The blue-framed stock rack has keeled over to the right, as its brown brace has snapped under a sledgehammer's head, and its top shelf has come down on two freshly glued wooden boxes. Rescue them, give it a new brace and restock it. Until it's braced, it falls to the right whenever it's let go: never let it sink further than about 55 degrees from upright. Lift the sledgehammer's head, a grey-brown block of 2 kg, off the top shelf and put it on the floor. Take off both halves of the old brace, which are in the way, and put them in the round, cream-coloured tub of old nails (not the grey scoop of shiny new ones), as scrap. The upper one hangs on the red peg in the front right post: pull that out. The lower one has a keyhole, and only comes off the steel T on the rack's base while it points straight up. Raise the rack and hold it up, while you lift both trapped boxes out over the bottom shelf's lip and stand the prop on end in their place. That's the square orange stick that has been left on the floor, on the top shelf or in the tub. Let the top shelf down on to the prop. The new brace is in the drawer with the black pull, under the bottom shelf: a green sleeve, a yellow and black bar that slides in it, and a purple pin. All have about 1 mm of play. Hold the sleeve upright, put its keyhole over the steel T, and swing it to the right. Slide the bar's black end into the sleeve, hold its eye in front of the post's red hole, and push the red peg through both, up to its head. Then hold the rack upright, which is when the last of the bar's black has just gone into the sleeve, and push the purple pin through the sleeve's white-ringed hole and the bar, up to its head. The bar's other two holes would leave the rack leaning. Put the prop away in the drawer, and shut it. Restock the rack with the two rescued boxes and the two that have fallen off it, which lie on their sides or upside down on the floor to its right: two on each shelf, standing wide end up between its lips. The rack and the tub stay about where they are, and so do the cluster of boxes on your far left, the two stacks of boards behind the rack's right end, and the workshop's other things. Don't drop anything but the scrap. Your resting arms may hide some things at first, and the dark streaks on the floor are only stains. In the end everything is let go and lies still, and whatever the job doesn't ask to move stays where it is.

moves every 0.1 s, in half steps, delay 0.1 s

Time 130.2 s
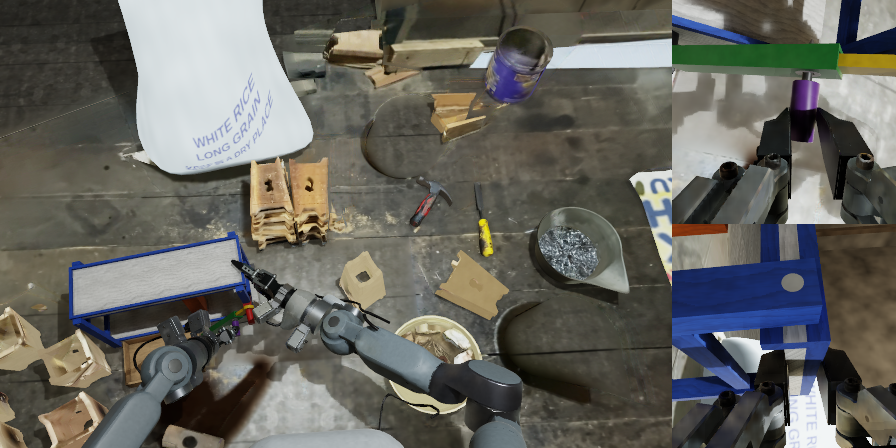C565 R443802368417500556500400499016e574759283 L444838340529583548584454530016e384748225

R499500496 L501502510e492492518
R499500496 L500500506
R499500496 L498498504
R499500496 L497498505
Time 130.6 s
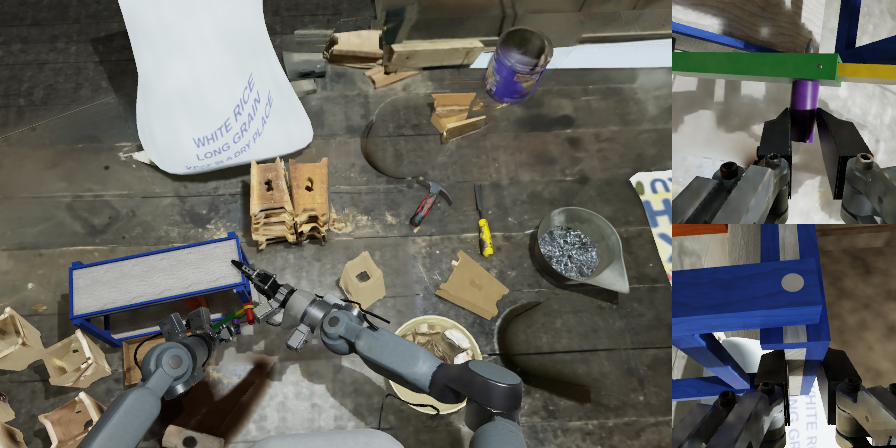C565 R443802368417500556500400499016e574759283 L444839341529583548584454529016e384747227

R499500496 L497498505
R499500496 L498498504
R499500496 L498498504
R499500496 L498498504
R499500496 L498498504
R499500496 L497498505
R499500496 L497498505
R499500496 L498498504
R499500496 L498498504
R499500496 L498498504500498500514
R499500496 L497498505500498500514
R499500496 L498498504500500500511
R499500496
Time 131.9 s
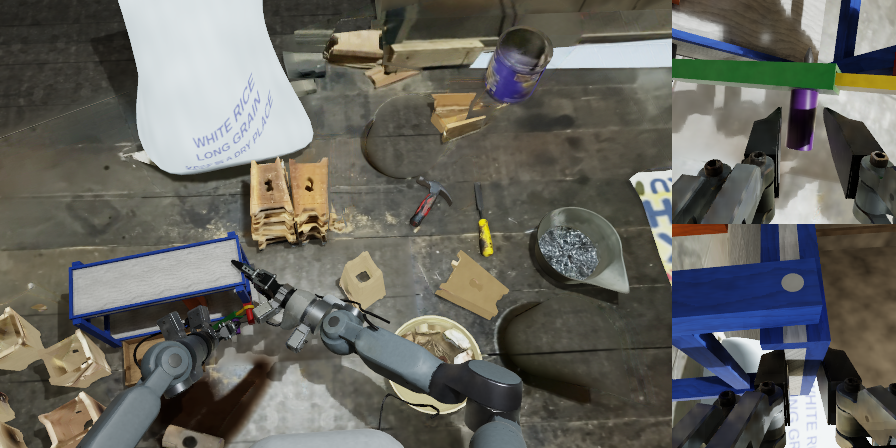C565 R443802368417500556500400499016e574759283 L443838342528583548583454530028e384747227

R499500496 L502502496
R499500496
R499500496
R499500496 L495484488
R499500496 L489466478
R506500498 L484456476504500502500
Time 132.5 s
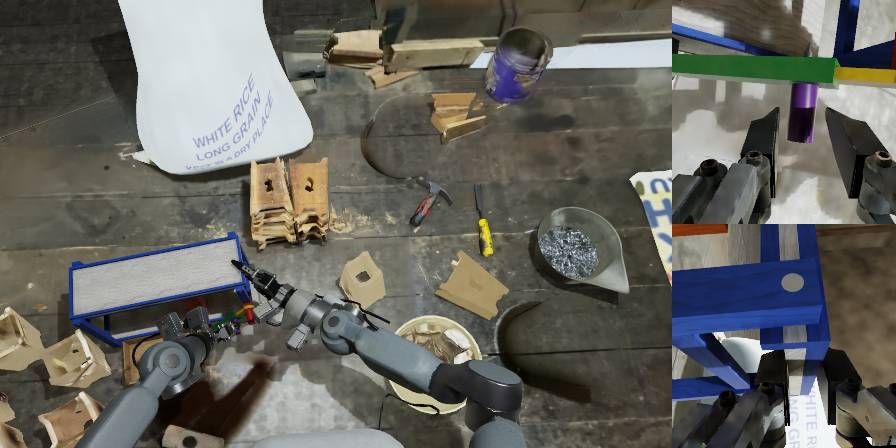C565 R443802368417500556500400499016e574759283 L442835339529583548584454530028e382745225

R511500498 L484456476507500505500
R516500500 L480470480515498514500
R514500498 L477480489523498520500
R514500498 L477496486531498526522
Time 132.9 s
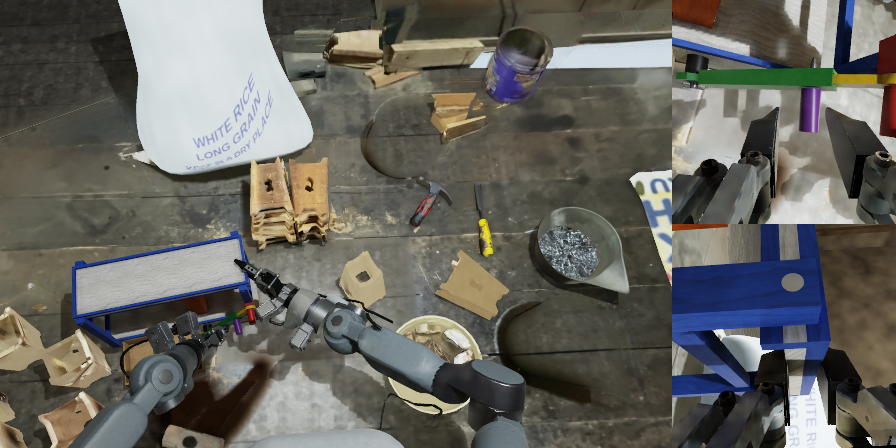C565 R446802368417500556500400499016e576759283 L437829337520579557587459526028e378739219

R514500498 L471504491538496533522
R509500498500498500519 L475514484538496533527
R503500497500498500519 L472514487539496535516
R504498502500502500515 L464518486539494538515
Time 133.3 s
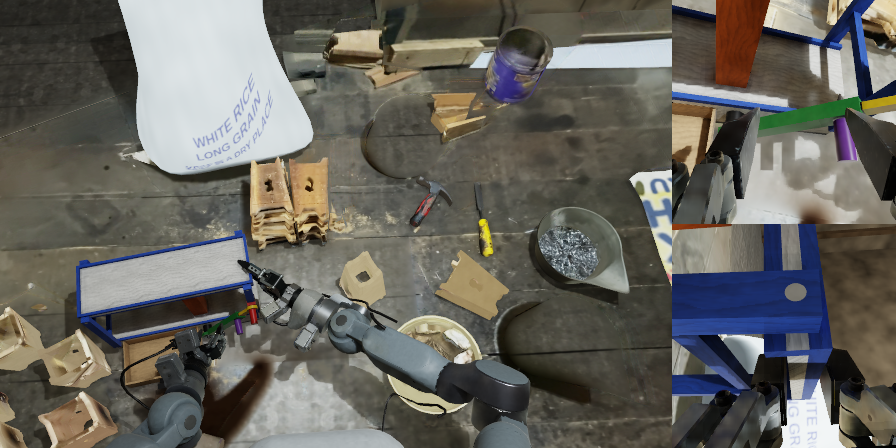C565 R447803367416500554499400500030e577759282 L429828338499560580595477519059e381742213

R508494509 L462520488537494536508
R508494509 L465522488533494532505
R509494513 L465522491531494529500
R526496499 L474518491521496521500
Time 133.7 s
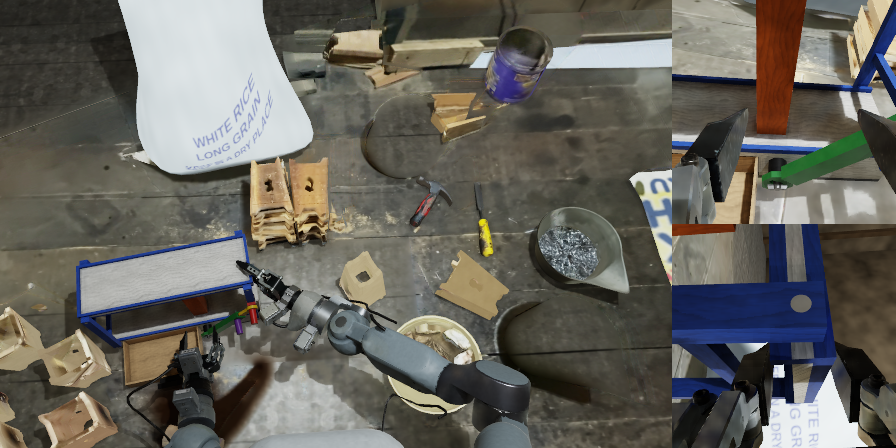C565 R447802367416500555499400500033e579758282 L423829337484533593598495518067e389749209

R542496481 L478516496513496515500
R557500468501500499500 L487504501507498507500e523516487
R558496460500498497500 L496504498e516510485
R566502469504494483510 L495502497
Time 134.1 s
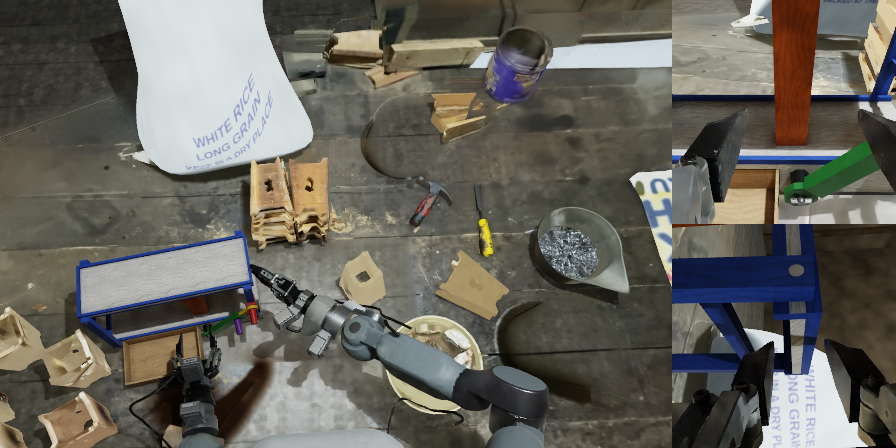C565 R458802363417501556498400499033e588755279 L421831336481526595598500519067e394753207

R567506476507490472510
R577506493512486460518
R582508497516482451513
R586506501517480447521
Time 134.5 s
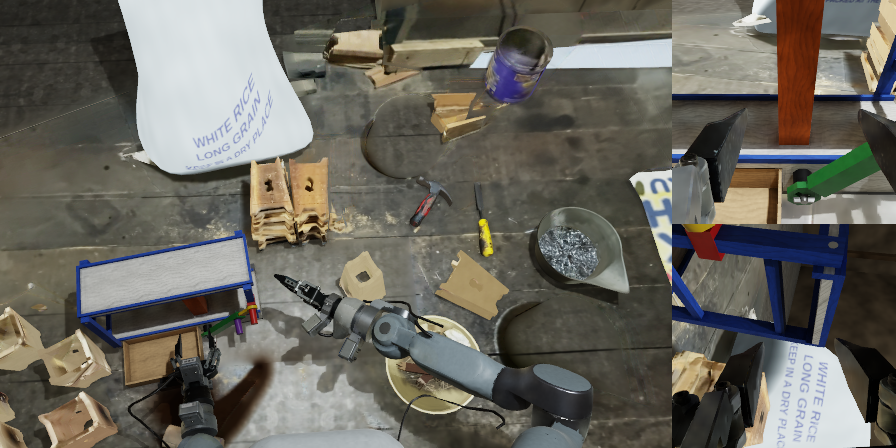C565 R475807360415522548470405490052e603745279 L420831336481526595598500519067e395753206

R587506498515480447515
R584506498515482447522 Le512506489
R585508500516482446516 Le512506487
R584508495515480447521
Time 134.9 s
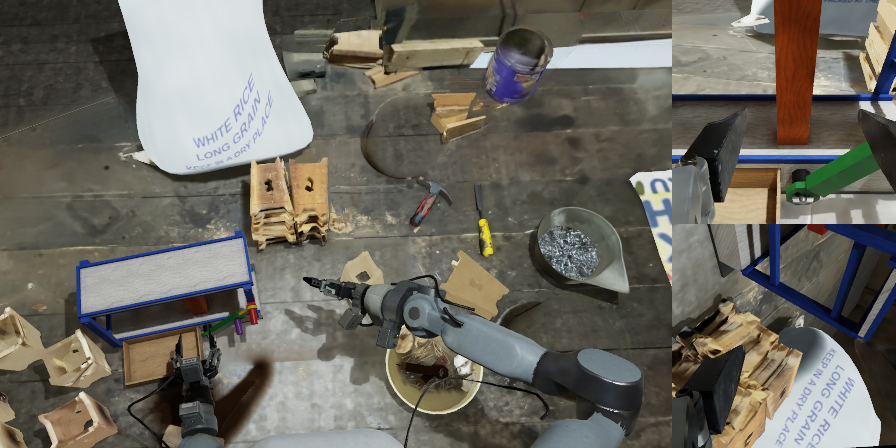C565 R494811359424551541437427475078e615729282 L420831336481527595598500519067e395754206

R587508498515480447514
R588510500516482446512
R586510501516482446506
R584510498515482447500
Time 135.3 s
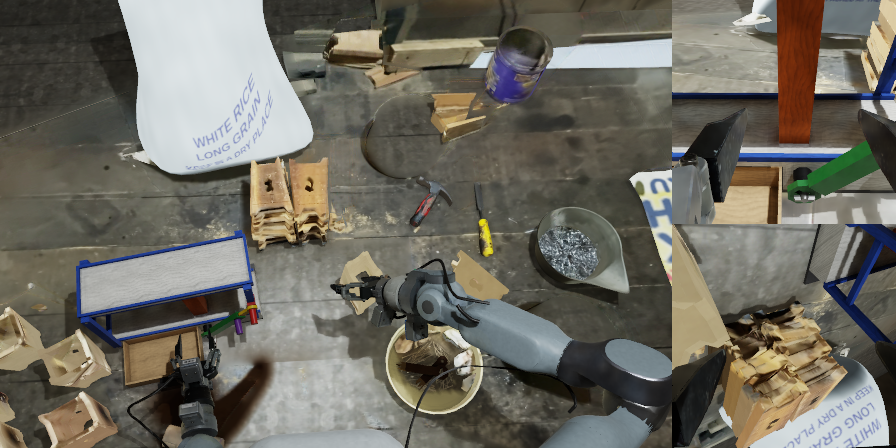C565 R514815359445574539418461459094e620719283 L420831336481526595598500520067e396754205

R582510499514482450500
R568508498511484458500
R558508499509488465500 Le510504491
R540504500507490475500 Le512506489
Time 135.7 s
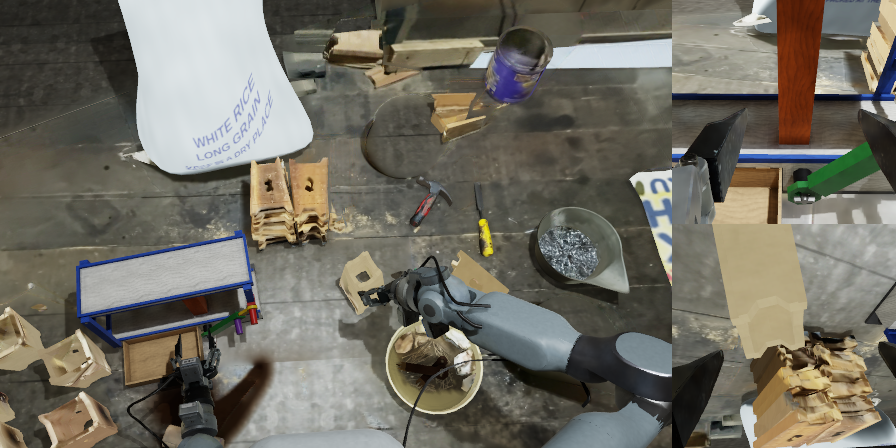C565 R530818360467585541415492447095e622714284 L421831336481526595598501519067e396754205

R527504497505494482500
R513500499503496492500
hold
hold
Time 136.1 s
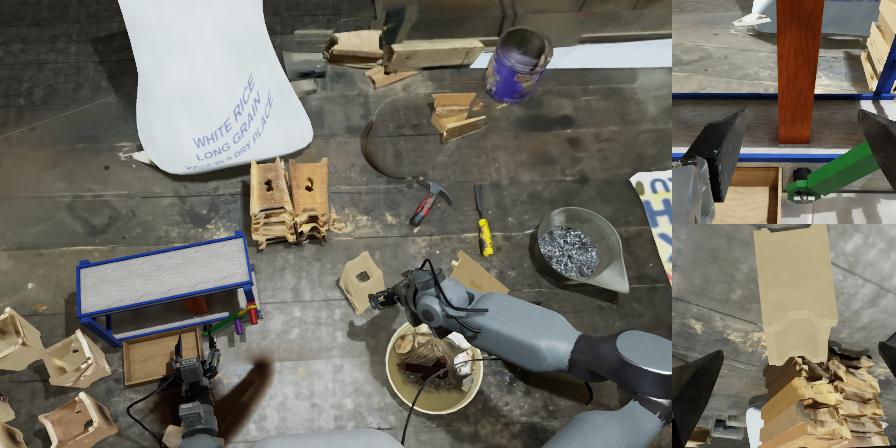C565 R534819359472587542417500444095e622713284 L420831336481527595598500519067e397754204

hold
hold
hold
hold
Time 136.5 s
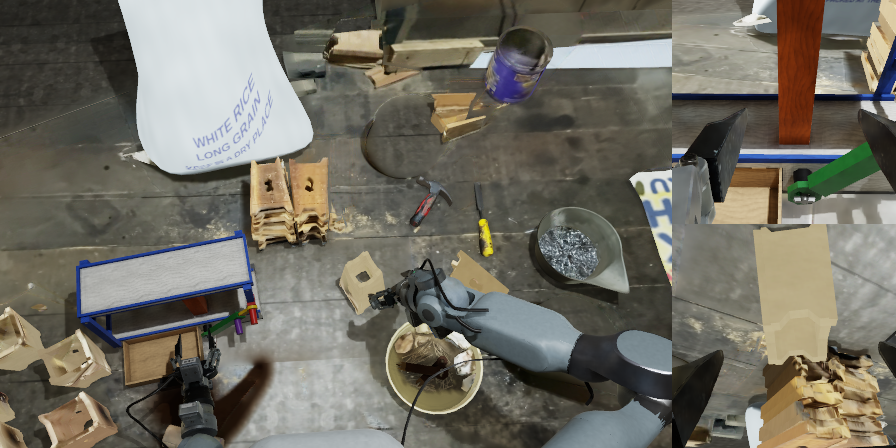C565 R534818359472586542417500444095e621713285 L420831336481526595598500519067e398755205

hold
R491518511 L496506525
R483536520500502500500 L490512549
R475562533500504500505 L481516575
R475578541499506499505 L478522586
R478580541 L478518578
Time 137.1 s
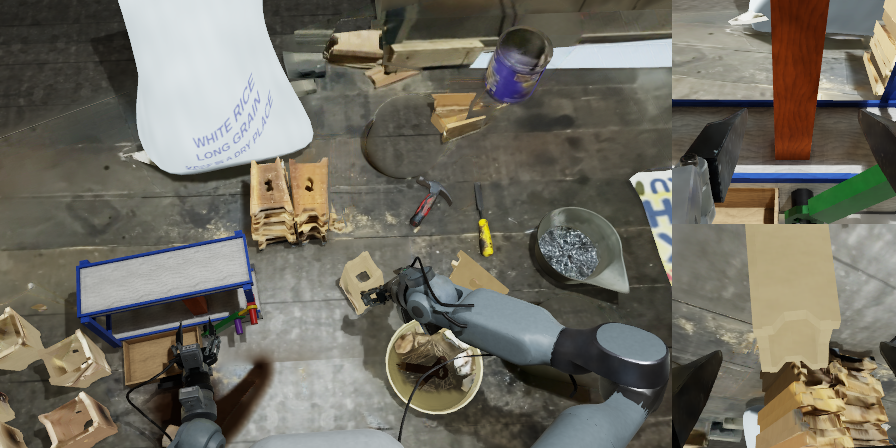C565 R528829365472586542416500445099e615718290 L418835349482527595598500519067e400759211

R482574540 L482514564e526526541
R489560533 L486512544e522520528
R493550528 L486508536
R496538522 L489504521501498501460
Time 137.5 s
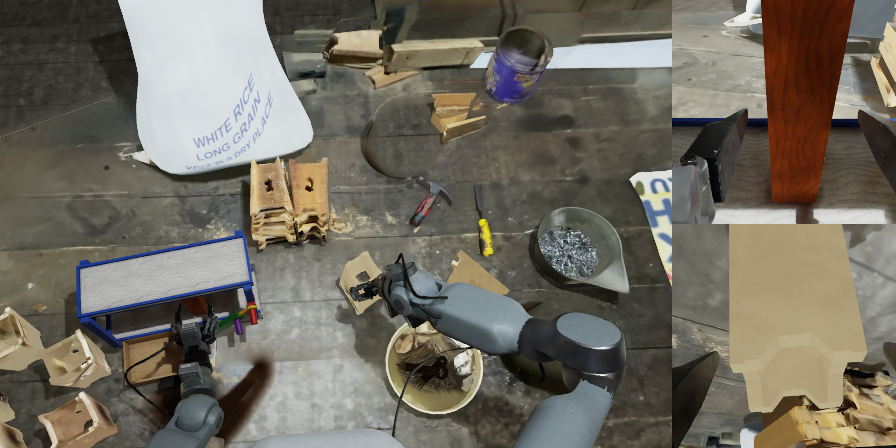C565 R524840372473587542416500446100e605725295 L416837359481527595598500519067e404763218

R496530517 L495500510500498500460
R498518510501502499460 L499500501500498500462
R500508503501502499460 L500496503500500500481
R500504500500502500460 L500496503500500500484
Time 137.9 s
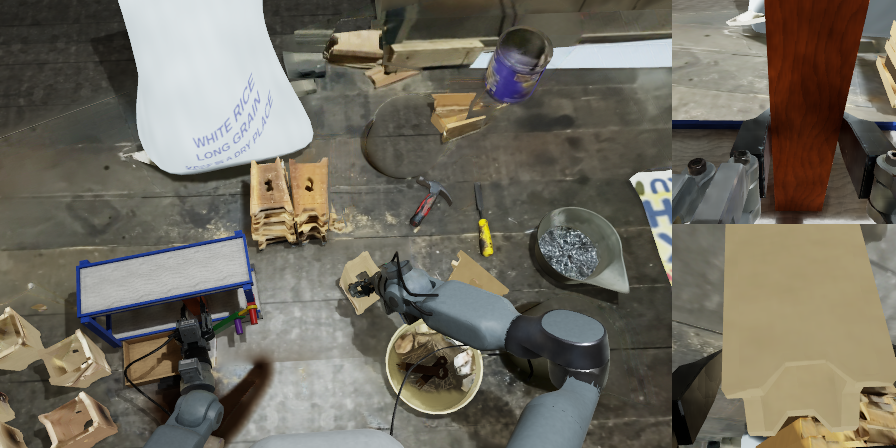C565 R524844374474587543415500447070e602727297 L415838359481527594598501520036e405764219

R500502500500500500478 L500496503500500500484
R500502500500500500481 L500496503503500500484
R499502499500500500481
R499502499500500500481
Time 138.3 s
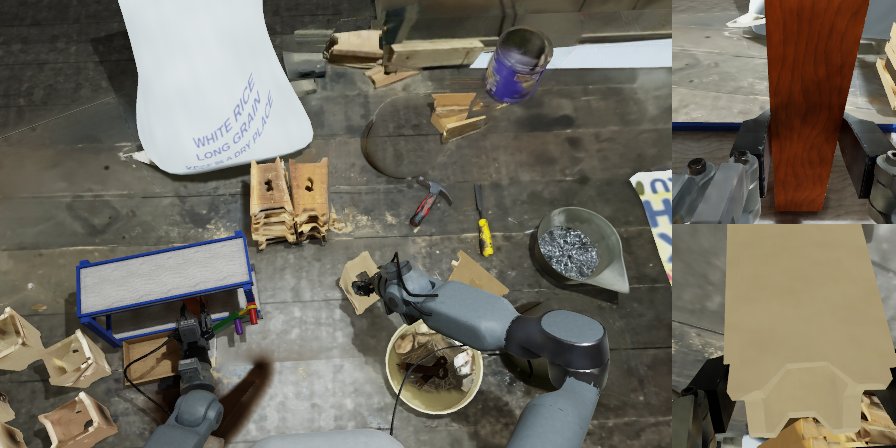C565 R524844374474587543415501447067e602728297 L415838360481526594598501520036e405764219

hold
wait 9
L493484498
L486466496
L486466481
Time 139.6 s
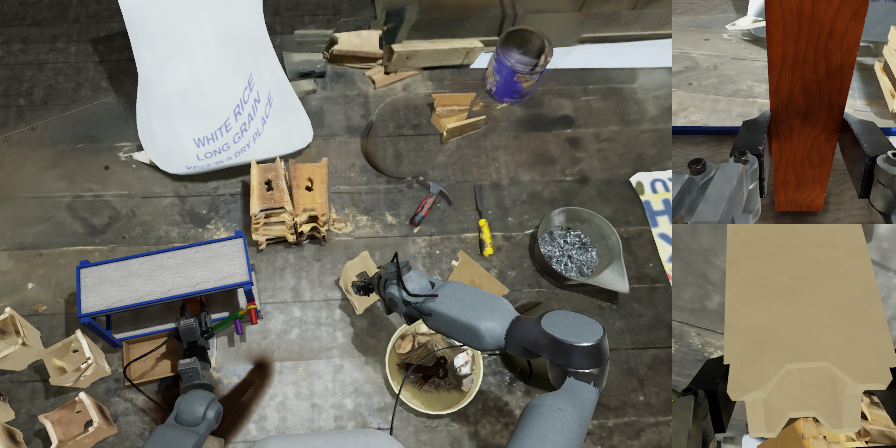C565 R524844374474586543415501447067e602728297 L414834360481526595598501520036e403762217

L493476468
L505494437
L508498415
L514504405
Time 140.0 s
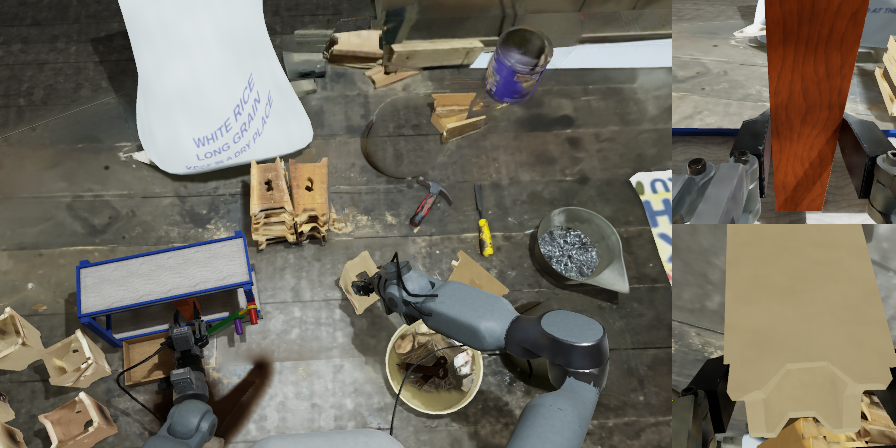C565 R524844374474586543415501447067e602728297 L414831349481525595598501520036e399758210

L514502407
L512502426497504500490e496476447
L506506444497508503490e495478459
L493506468499522508490
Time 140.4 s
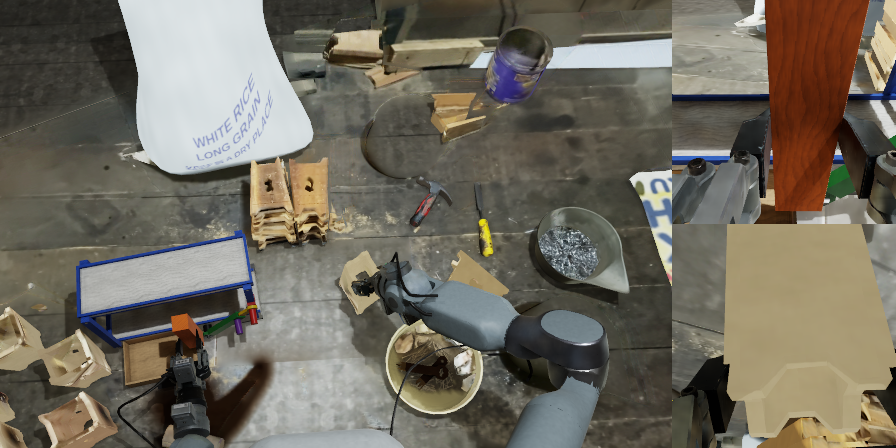C565 R524844374474586543415501447067e602728297 L417831334483526595599501517036e396752202

L491510481499536514490
L478516487497546521490
L482522489494554524490
L472520495493554528490e451460530
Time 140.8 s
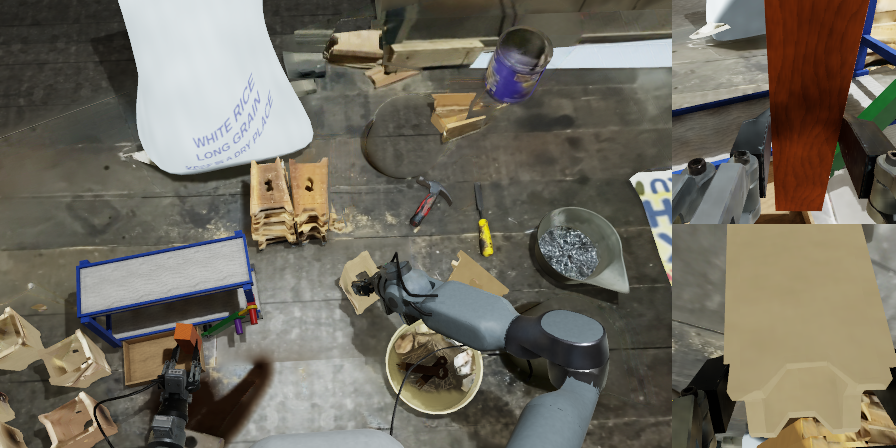C565 R524844374474586543415501447067e602728297 L416834331513527595598513483036e387745204

L473518497491552529490e461466529
L469518498490550531490
L469516501488548532490
L472518501484546533490
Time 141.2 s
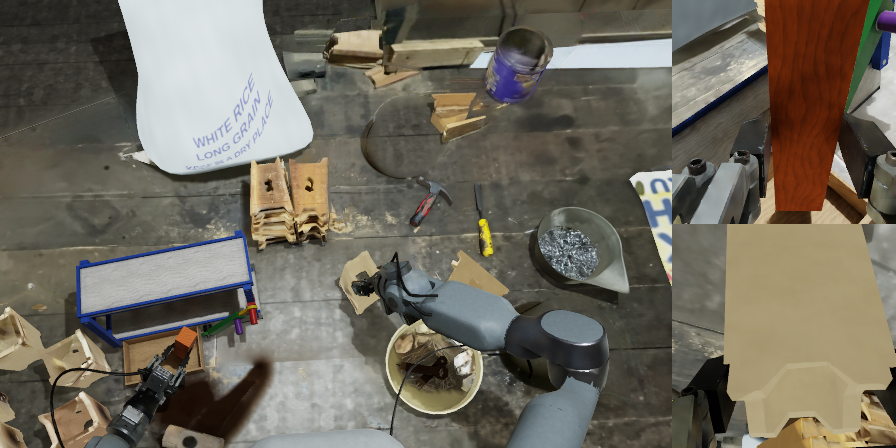C565 R524844374474586543415501447067e602728297 L413838329541540582578530446036e378736212

L473520500481544536490
L472516501481542538490
L473514503479538540490
L477514501475534541490
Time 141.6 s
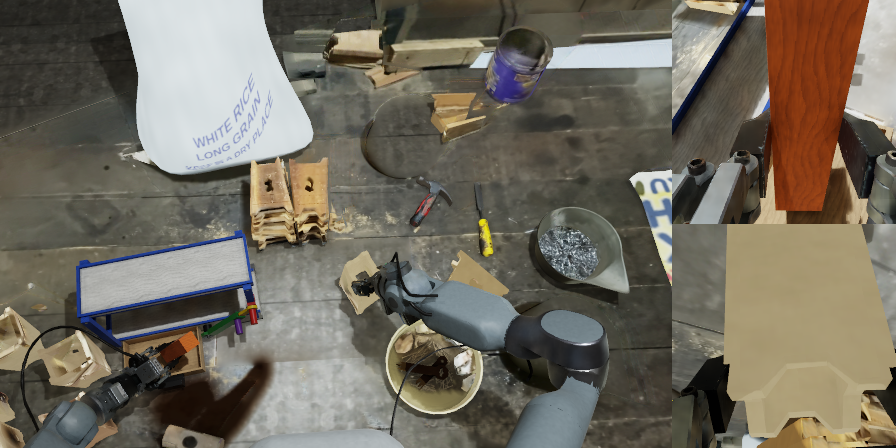C565 R524844374474586543415501447067e602728297 L407844327549565558547536420036e372729221

L481512503473532542490
L483510505472526544490e496496535
L481510506472520546490e503508537
L485510508472514546490
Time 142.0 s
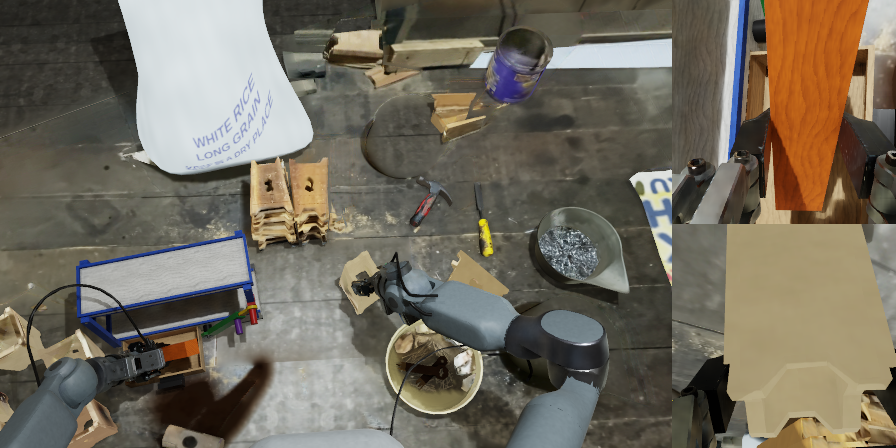C565 R524844374474586543415501447067e602728297 L401848325531589532518527405036e371728230

L487512506469510546490
L487514506469500546490
L485514508472494546490
L486514502475488544490
